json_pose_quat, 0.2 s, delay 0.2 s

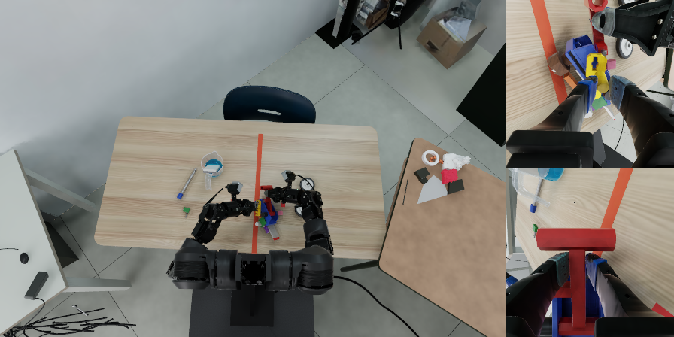R 317 -53 71, 26 79 -55, 25 -61 -75, 14. L 253 5 118, 29 -70 -66, -21 -72 67, 11. Camera -41 -6 1324, 35 1 -94, 2 -100 -1
{"right": {"position": [0.317, -0.053, 0.071], "rotation": [0.440, -0.879, -0.056, -0.177], "gripper": 0.014}, "left": {"position": [0.253, 0.005, 0.118], "rotation": [0.374, 0.909, -0.041, 0.176], "gripper": 0.011}}

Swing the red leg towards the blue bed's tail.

{"right": {"position": [0.317, -0.053, 0.072], "rotation": [0.441, -0.878, -0.055, -0.178], "gripper": 0.000}, "left": {"position": [0.252, 0.012, 0.121], "rotation": [0.369, 0.912, -0.039, 0.172], "gripper": 0.000}}
